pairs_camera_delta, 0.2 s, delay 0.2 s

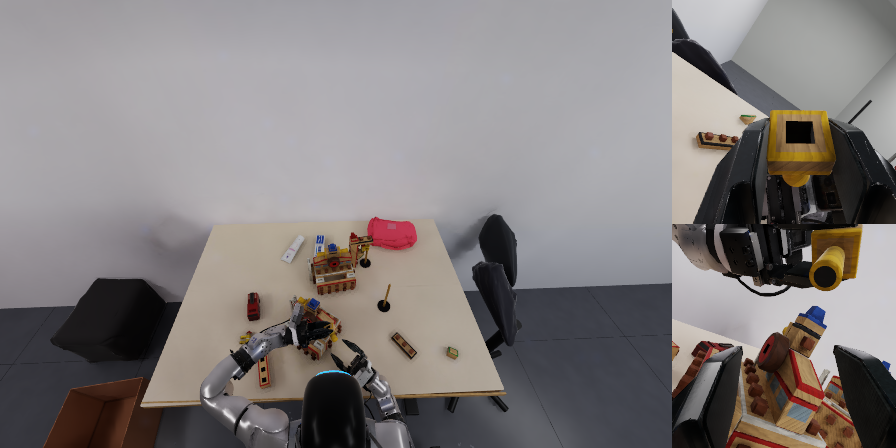R 10 388 818, -76 -65 6, 65 -76 5, 51. L -21 309 781, 98 -18 0, 3 16 -99, 31. Camera 1004, 1 -70 -72

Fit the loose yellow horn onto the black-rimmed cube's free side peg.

R: position x=-2 y=+0 z=-2 rotation rx=+0.0 ry=-0.7 rz=+0.2 grip=+1 | L: position x=-7 y=+17 z=+14 rotation rx=-7.7 ry=+2.5 rz=-16.4 grip=-31
